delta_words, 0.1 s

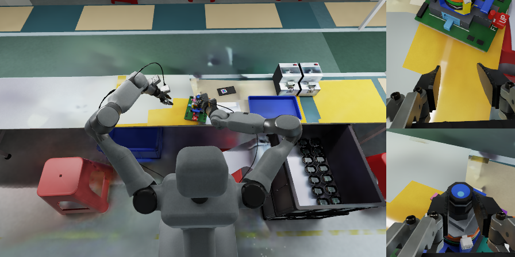R 33 1111 826, -33 49 81, 93 0 38, 28. L -143 1101 789, 48 86 17, 32 1 -95, 41. Camera 1257, 0 88 47, 100 0 0

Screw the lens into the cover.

R up 2 open 15 L right 0 tipaway 0 open 19
